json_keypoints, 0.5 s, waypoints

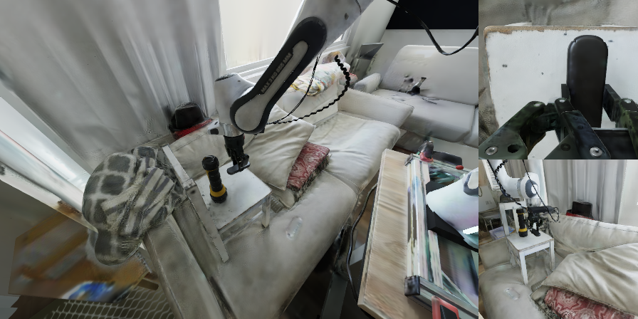R 622 156 358, -9 5 -99, -96 28 10, 38. Camera 320 486 827, 48 -54 -69, -78 -62 -6
{"arm": {"points": [632.8, 150.2, 477.7, 649.8, 148.0, 355.4, 594.1, 164.1, 361.3]}}

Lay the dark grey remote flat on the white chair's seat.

{"arm": {"points": [670.5, 178.2, 445.2, 672.3, 168.3, 325.2, 653.0, 173.8, 326.1]}}
